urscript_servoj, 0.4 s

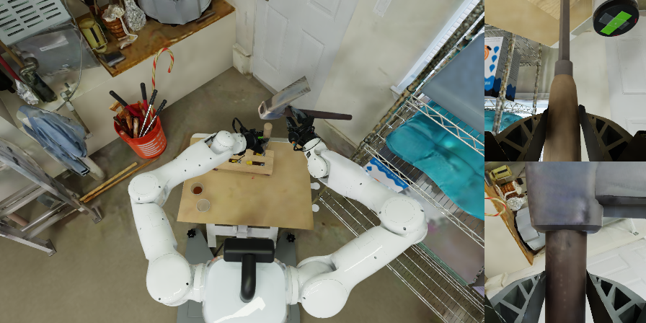R joints 38 -41 -60 -102 39 -5 -33, 624 -156 388, 89 46 4, 12 -31 94, 32. L joints 6 -60 4 -79 94 -21 5, 598 -85 229, 50 -72 -49, 81 58 -3, 30. Camera -31 25 1220, 45 -1 -89, 3 -100 2
servoj([0.6646, -0.7097, -1.0467, -1.7755, 0.6793, -0.0858, -0.5792]) # right
rq_move(154) # right
servoj([0.1130, -1.0535, 0.0735, -1.3748, 1.6439, -0.3648, 0.0865]) # left
rq_move(162) # left

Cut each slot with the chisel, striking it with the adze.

rq_move(255) # right
servoj([0.1347, -1.0611, 0.0867, -1.3600, 1.6580, -0.3395, 0.0937]) # left
rq_move(255) # left
